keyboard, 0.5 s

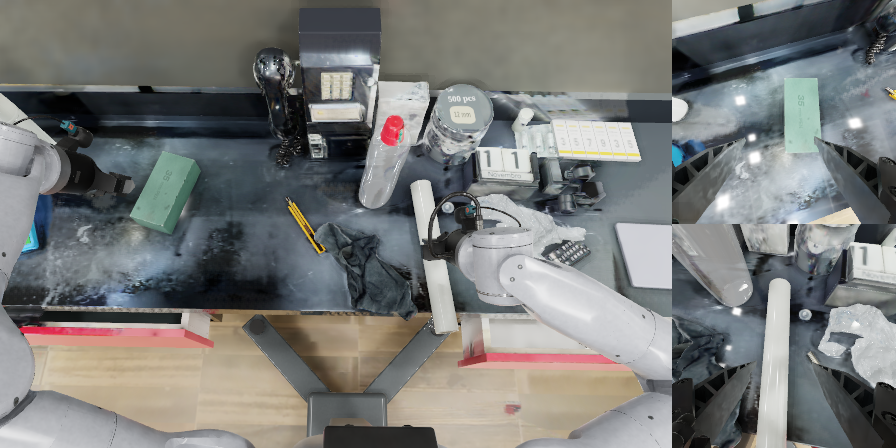R 212 813 271, -5 90 43, 99 0 11, 65. L -417 754 367, 10 94 34, 95 1 -30, 82. Camera 899, 0 94 35, 100 0 0

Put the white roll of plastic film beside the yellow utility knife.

R> a7 f6 w1 k1 x1 L> a1
